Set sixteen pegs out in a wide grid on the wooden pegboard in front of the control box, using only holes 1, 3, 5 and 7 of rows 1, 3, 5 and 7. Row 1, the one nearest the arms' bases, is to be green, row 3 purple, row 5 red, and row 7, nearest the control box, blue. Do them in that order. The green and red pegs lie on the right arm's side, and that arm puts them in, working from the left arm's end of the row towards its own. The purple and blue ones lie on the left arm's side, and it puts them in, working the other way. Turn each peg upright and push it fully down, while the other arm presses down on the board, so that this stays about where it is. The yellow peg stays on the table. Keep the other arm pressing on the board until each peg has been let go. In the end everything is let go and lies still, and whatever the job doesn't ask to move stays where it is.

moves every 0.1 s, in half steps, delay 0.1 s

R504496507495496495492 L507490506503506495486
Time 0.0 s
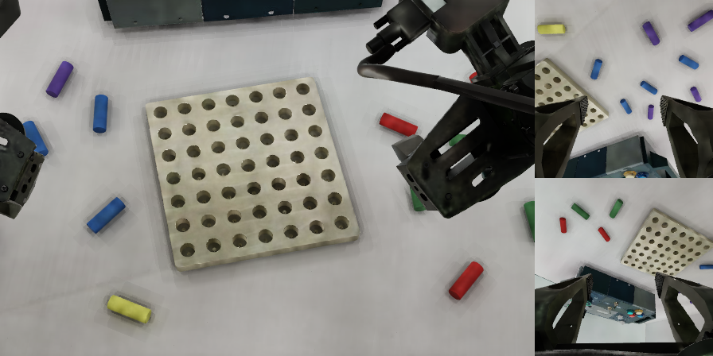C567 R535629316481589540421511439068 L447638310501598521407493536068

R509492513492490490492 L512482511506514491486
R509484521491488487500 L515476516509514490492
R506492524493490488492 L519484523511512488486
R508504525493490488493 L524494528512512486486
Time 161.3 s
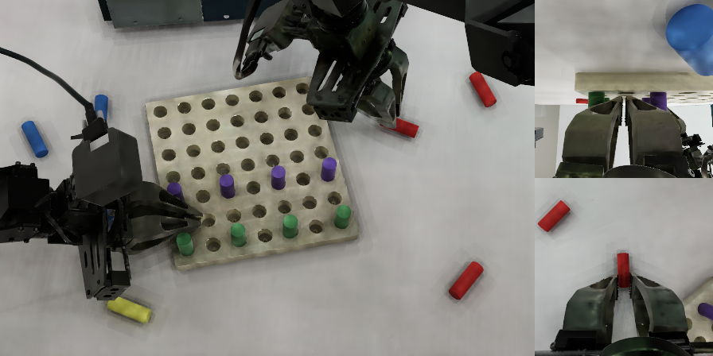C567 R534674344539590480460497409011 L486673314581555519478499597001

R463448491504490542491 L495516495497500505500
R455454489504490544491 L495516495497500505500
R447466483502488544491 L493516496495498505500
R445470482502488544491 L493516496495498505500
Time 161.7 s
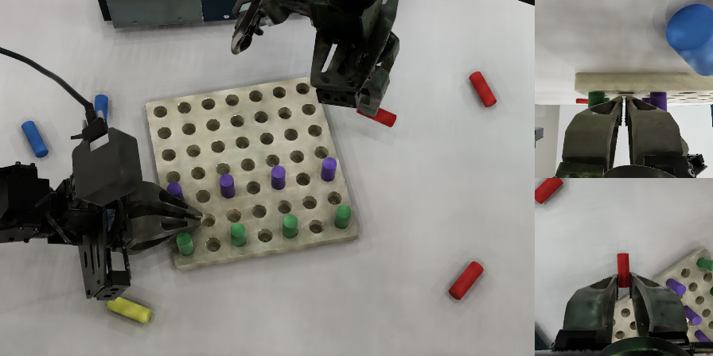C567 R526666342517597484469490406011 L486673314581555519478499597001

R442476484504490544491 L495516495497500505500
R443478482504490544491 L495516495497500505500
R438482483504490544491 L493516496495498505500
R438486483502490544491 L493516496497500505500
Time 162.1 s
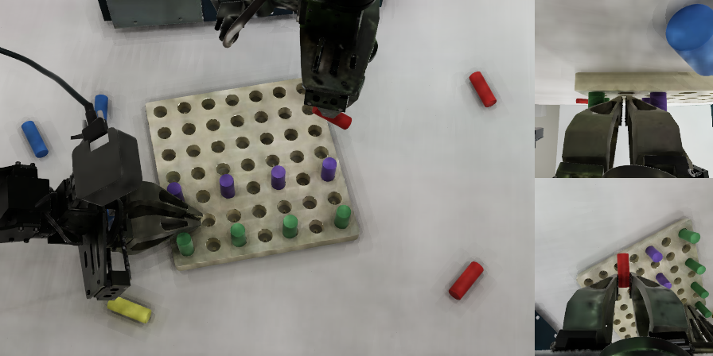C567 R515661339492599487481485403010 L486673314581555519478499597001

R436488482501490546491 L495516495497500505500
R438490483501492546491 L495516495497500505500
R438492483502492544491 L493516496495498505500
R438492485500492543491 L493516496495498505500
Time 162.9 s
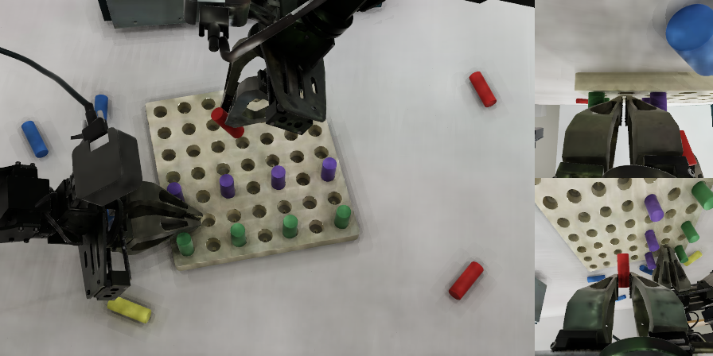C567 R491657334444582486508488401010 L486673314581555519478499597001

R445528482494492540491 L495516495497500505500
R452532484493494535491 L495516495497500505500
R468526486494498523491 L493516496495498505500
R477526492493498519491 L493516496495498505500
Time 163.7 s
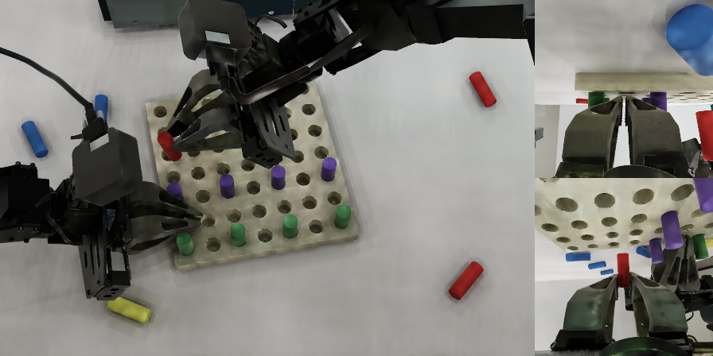C567 R479663330423560479520492402010 L486673314581555519478499597001

R497520505 L493516496495498505500
R499520506 L495516495495500505500
R499522506 L495516495497500505500
R500520502 L493516496497500505500
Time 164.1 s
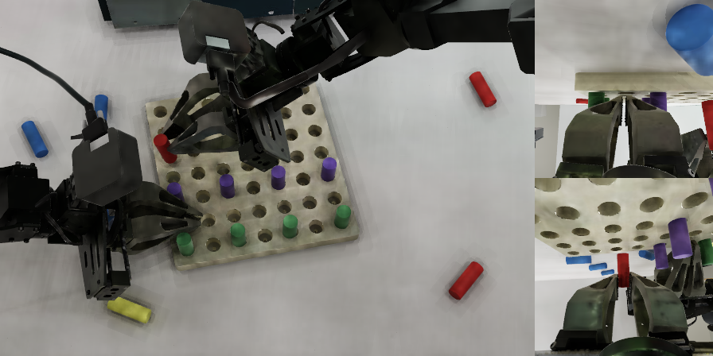C567 R478665331422558479520492402010 L486673314581555519478499597001

R501520502 L493516496497500505500
R501520502 L495516495497500505500
R503518503 L495516495495500505500
R506516501 L493516496495498505500
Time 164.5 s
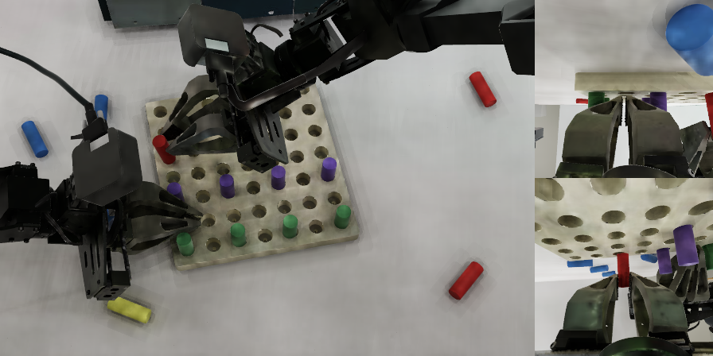C567 R477667331421558479520493402010 L486673314581555519478499597001

R506516499 L493516496497500505500
R506516499 L495516495497500505500
R506516499 L495516495497500505500
R506516499 L493516496495498505500
R505516497 L493516496495498505500
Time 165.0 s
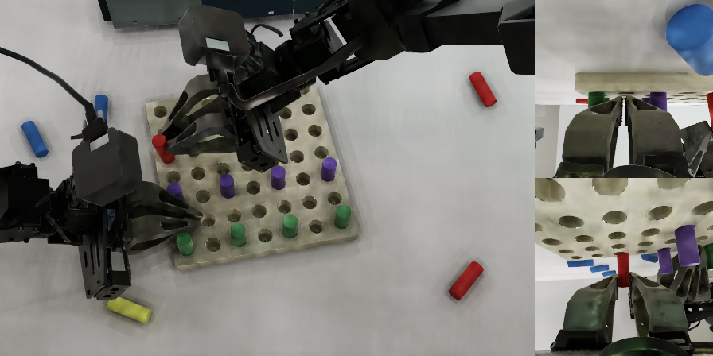C567 R477667332421557479520492402010 L486673314581555519478499597001

R505514497 L495516495497500505500
R508510502 L495516495497500505500
R509506504 L493516496495498505500
R511508505 L493516496495498505500
R511510507 L495516495497500505500
R511510507 L495516495497500505500
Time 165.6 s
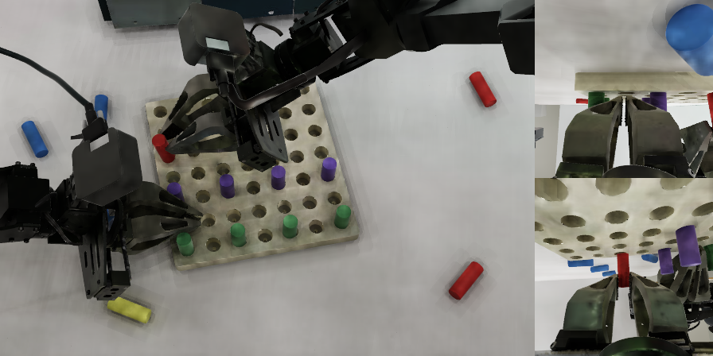C567 R477667332421558479521493402010 L486673314581555519478499597001

R511508505 L493516496495498505500
R505508503 L493516496495498505505
R503510505 L493516496497500505500
R502510509 L493516496497500505500
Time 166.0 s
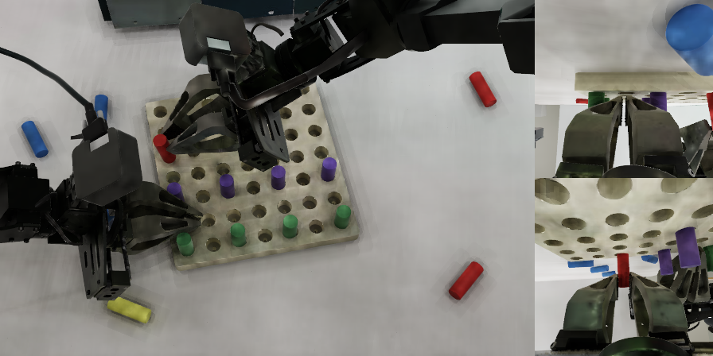C567 R477667332421557479521493402010 L486673314581555519478499597001

R503510511 L495516495495500505500
R500504508 L495516495497500505500
R497502505 L493516494497500505500
R496500501 L493516496495498505500
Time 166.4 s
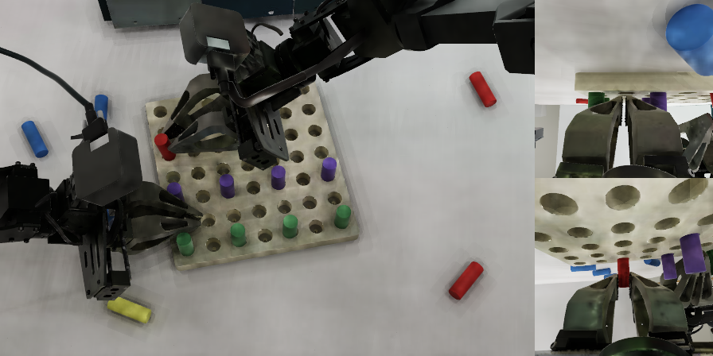C567 R478668333421558479520492402010 L486673314581555519478499597001

R496500501 L495516495495500505500
R496504501 L495516495497500505500
R498506501 L493516494497500505500
R498506501 L493516496495498505500
R498504500 L493516496495498505500
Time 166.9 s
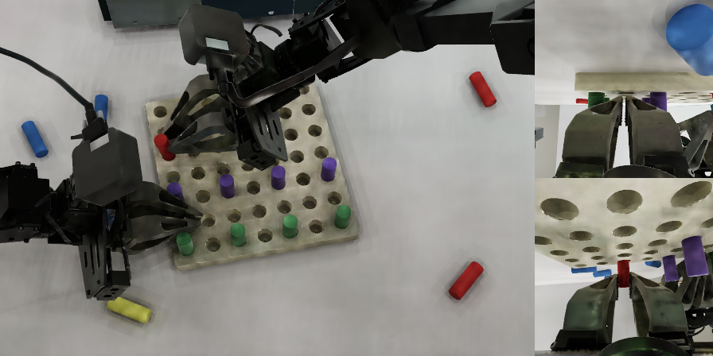C567 R477669333421558479520492402010 L486673314581555519478499597001

R500510498 L495516495497500505500
R503512497 L495516495497500505500
R503514495 L493516496495498505500
R503512495 L493516496495498505500
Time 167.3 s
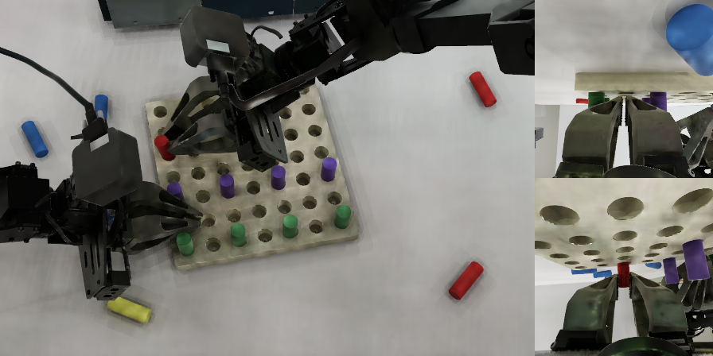C567 R477670333421558479520492402010 L486673314581555519478499597001

R503512495 L495516495497500505500
R503512495 L495516495497500505500
R502512492 L493516496495498505500
R503512495 L493516496495498505500
R503512495 L495516495497500505500
R503512495 L495516495497500505500
R503512495 L493516496495498505500
R503512495499500498522 L493516496495498505500
R503512495499500498522 L495516495497500505500
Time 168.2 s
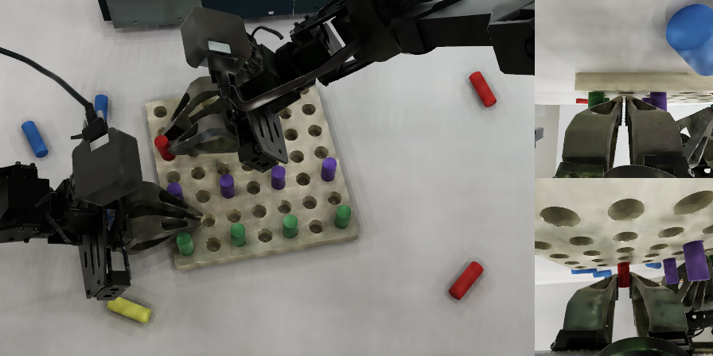C567 R477670333421557479520492402012 L486673314581555519478499597001

R503510495498500500516 L495516495497500505500
R501504494 L493516496495498505500
R501500496 L493516496495498505500
L493516496497500505500
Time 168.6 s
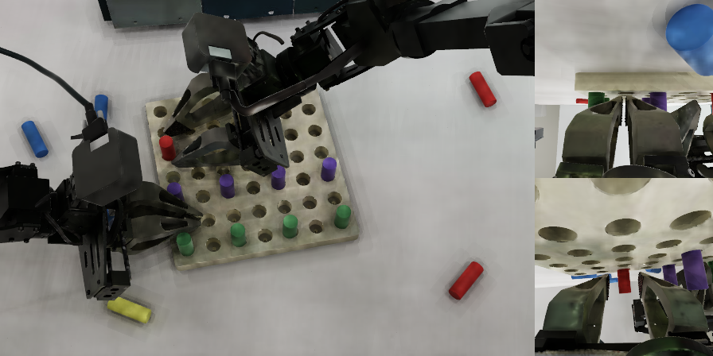C567 R478671333421558479520492402031 L486673314581555519478499597001

L495516495497500505500
R508468500503498495500 L495516495495498505500
R516436504507496489500 L493516496495498505500
R535424498517490480500 L493516496497500505500
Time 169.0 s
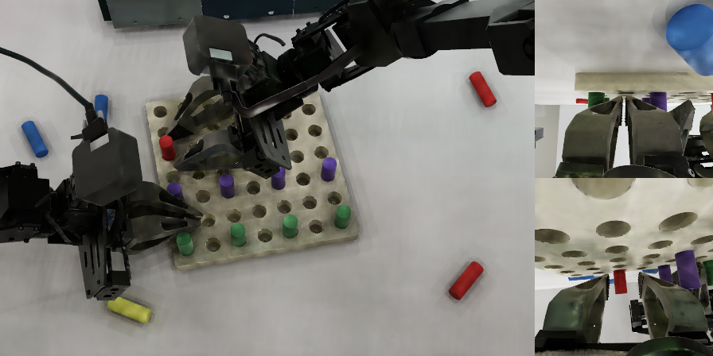C567 R479670332423560478521491403031 L486673314581555519478499597001

R554430491525486473500 L493516496497500505500
R567450479527484467500 L493516496495498505500
R572462474527482465500 L493516496497498505500
R547474485520488478500 L493516496497500505500
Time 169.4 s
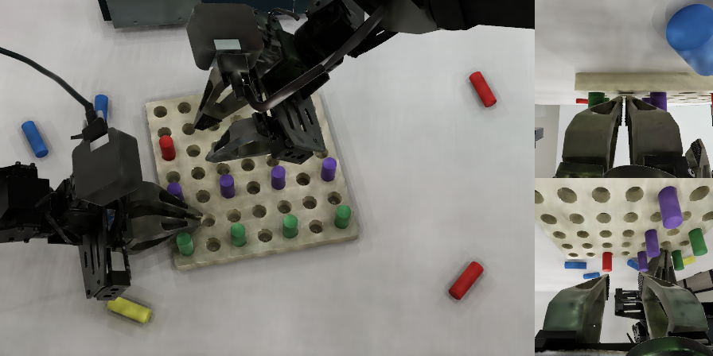C567 R489661329436574480528497404031 L486673314581555519478499597001

R546480478520488478500 L495516495495500505500
R556484473521486472500 L495516495495500505500
R542484481517488480500 L493516494495498505500
R545486478517488480500 L493516494495498505500
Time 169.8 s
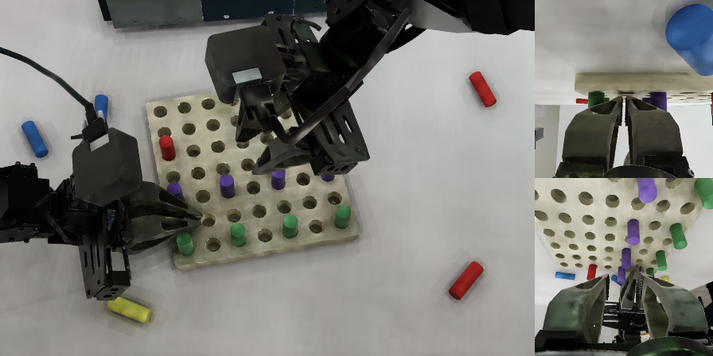C567 R499659324450585483535502406031 L486673314581555519478499597001

R558490473521486472500 L493516496497500505500
R542488479517488480500 L493516496497500505500
R543490477520486478500 L493516496495498505500
R558496475521486472500 L495516495495500505500
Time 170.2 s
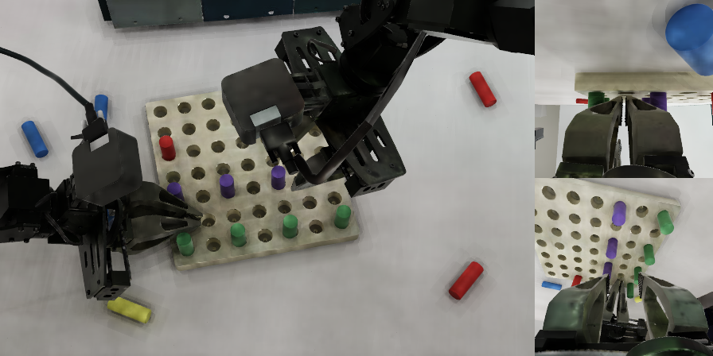C567 R508659320463592488542505409031 L486673314581555519478499597001

R542496481517490480500 L493516496497500505500
R544498480517488480500 L493516496497500505500
R558500473521486472500 L493516494495500505500
R542498481517488480500 L493516496495498505500
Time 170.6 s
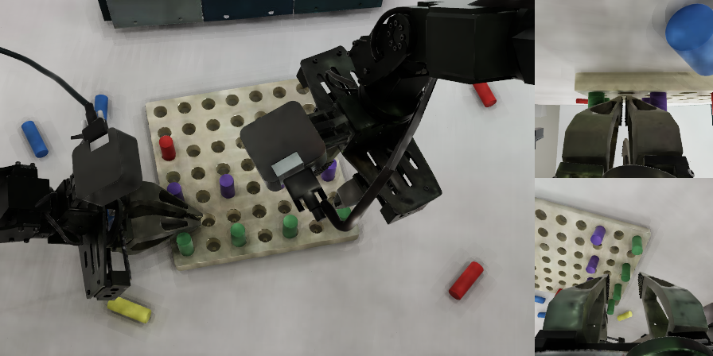C567 R517659315478597495549506413031 L486673314581555519478499597001

R544502480520484478500 L493516494495500505500
R558506475521484472500 L493516496497500505500
R542502481517488481500 L493516494495500505500
R544504482517484480500 L493516494495498505500
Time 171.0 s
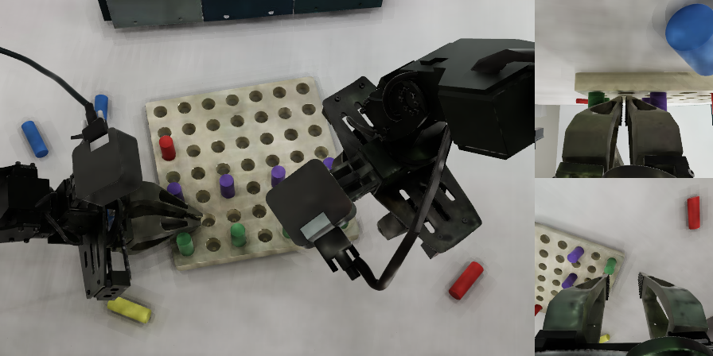C567 R527660310493600503556507418031 L486673314581555519478499597001

R557510477521484472500 L493516494497500505500
R542508481515486479500 L493516496497500505500
R537512482515484479500 L495516495495500505500
R543514484517486480500 L495516495495500505500
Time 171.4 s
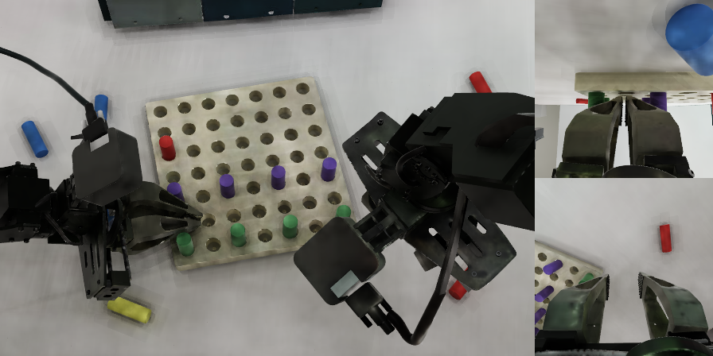C567 R535661306506599512562506422031 L486673314581555519478499597002

R538514480515484479500 L493516494497500505500
R530514485513486482500 L493516494497500505500
R526514488512488484500 L493516496495498505500
R523514491509488488500 L493516496495498505500
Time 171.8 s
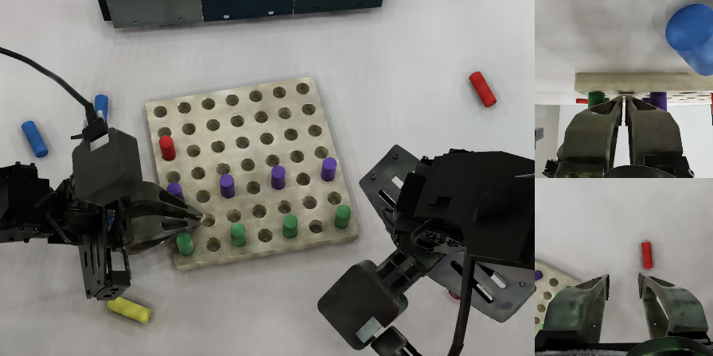C567 R542663303516596521567505426031 L486673314581555519478499597002

R514512493506490491500 L493516496497500505500
R512514493504492493500 L493516496497500505500
R512514493504492491500 L495516495495500505500
R513516491504492491500 L493516496495498505500
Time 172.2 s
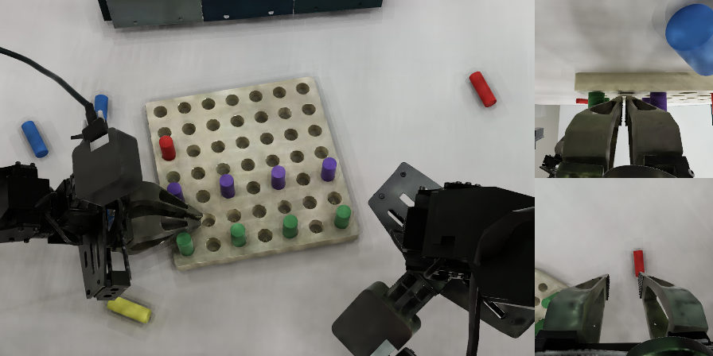C567 R545664302520594526569505428031 L486673314581555519478499597002

R508514494502492492500 L493516494497500505500
R510514492502492492500 L493516496497500505500
R512514493502494492500 L493516496495498505500
R506512493501494494500 L495516495495498505500
